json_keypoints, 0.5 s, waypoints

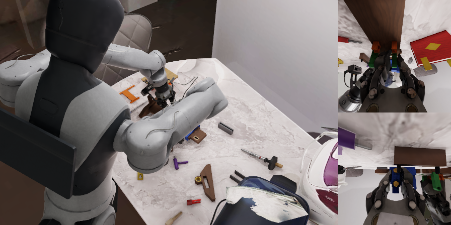R 413 -132 40, 64 -17 -75, 23 97 -2, 20. L 516 -28 72, 5 -35 -93, 96 -25 15, 13. Camera -613 -669 1398, 60 35 -72, 50 -87 0
{"right": {"points": [336.1, -111.8, 129.4, 408.7, -150.9, 40.0, 417.8, -112.5, 39.3]}, "left": {"points": [509.4, 14.0, 184.5, 531.4, -32.5, 74.9, 499.7, -24.3, 70.0]}}

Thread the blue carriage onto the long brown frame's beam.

{"right": {"points": [340.0, -101.8, 129.8, 414.9, -131.3, 40.3, 419.4, -111.9, 39.9]}, "left": {"points": [509.9, 14.4, 184.7, 525.8, -30.0, 73.9, 506.6, -25.0, 71.0]}}
